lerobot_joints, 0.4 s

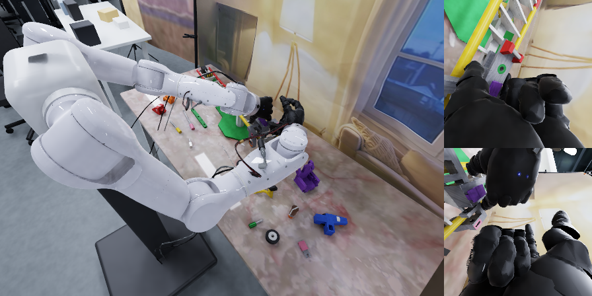R joints -63 -71 88 -70 12 13 35, 608 -160 298, 18 87 47, -78 -16 60, 48, tips -25 -124 182, -22 -182 187, -18 -134 104, -4 -136 98, 14 -135 95. L joints 31 -97 -16 -54 88 1 -54, 588 -64 170, 5 25 -97, 98 -20 0, 47, tips -2 124 199, 3 183 187, 1 131 108, 14 131 99, 30 132 94. Camera 39 -550 773, 39 54 -75, 81 -59 0
{"right_j1.pos": -63.2, "right_j2.pos": -70.8, "right_j3.pos": 87.5, "right_j4.pos": -70.2, "right_j5.pos": 12.3, "right_j6.pos": 13.3, "right_j7.pos": 35.1, "right_grip.pos": 50, "right_thumb_x.pos": -25.4, "right_thumb_y.pos": -123.5, "right_thumb_z.pos": 182.2, "right_index_x.pos": -21.9, "right_index_y.pos": -182.3, "right_index_z.pos": 187.2, "right_middle_x.pos": -17.8, "right_middle_y.pos": -134.1, "right_middle_z.pos": 104.2, "right_ring_x.pos": -4.1, "right_ring_y.pos": -136.1, "right_ring_z.pos": 97.9, "right_little_x.pos": 13.6, "right_little_y.pos": -134.6, "right_little_z.pos": 95.2, "left_j1.pos": 30.6, "left_j2.pos": -96.8, "left_j3.pos": -16.5, "left_j4.pos": -54.0, "left_j5.pos": 87.9, "left_j6.pos": 0.8, "left_j7.pos": -54.1, "left_grip.pos": 50, "left_thumb_x.pos": -2.0, "left_thumb_y.pos": 124.0, "left_thumb_z.pos": 198.7, "left_index_x.pos": 2.7, "left_index_y.pos": 182.6, "left_index_z.pos": 187.2, "left_middle_x.pos": 0.9, "left_middle_y.pos": 130.6, "left_middle_z.pos": 108.2, "left_ring_x.pos": 14.0, "left_ring_y.pos": 130.7, "left_ring_z.pos": 98.6, "left_little_x.pos": 30.2, "left_little_y.pos": 131.7, "left_little_z.pos": 94.0}

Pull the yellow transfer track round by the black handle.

{"right_j1.pos": -63.2, "right_j2.pos": -70.8, "right_j3.pos": 87.5, "right_j4.pos": -70.2, "right_j5.pos": 12.3, "right_j6.pos": 13.3, "right_j7.pos": 35.1, "right_grip.pos": 49, "right_thumb_x.pos": -25.5, "right_thumb_y.pos": -123.4, "right_thumb_z.pos": 182.2, "right_index_x.pos": -22.1, "right_index_y.pos": -182.5, "right_index_z.pos": 187.2, "right_middle_x.pos": -17.8, "right_middle_y.pos": -134.1, "right_middle_z.pos": 104.2, "right_ring_x.pos": -4.1, "right_ring_y.pos": -136.1, "right_ring_z.pos": 97.9, "right_little_x.pos": 13.6, "right_little_y.pos": -134.6, "right_little_z.pos": 95.3, "left_j1.pos": 29.5, "left_j2.pos": -96.8, "left_j3.pos": -17.1, "left_j4.pos": -55.9, "left_j5.pos": 87.3, "left_j6.pos": -0.1, "left_j7.pos": -56.2, "left_grip.pos": 57, "left_thumb_x.pos": -5.2, "left_thumb_y.pos": 120.8, "left_thumb_z.pos": 199.5, "left_index_x.pos": 0.2, "left_index_y.pos": 185.5, "left_index_z.pos": 188.1, "left_middle_x.pos": 0.9, "left_middle_y.pos": 130.6, "left_middle_z.pos": 108.2, "left_ring_x.pos": 14.0, "left_ring_y.pos": 130.7, "left_ring_z.pos": 98.6, "left_little_x.pos": 30.2, "left_little_y.pos": 131.7, "left_little_z.pos": 94.0}
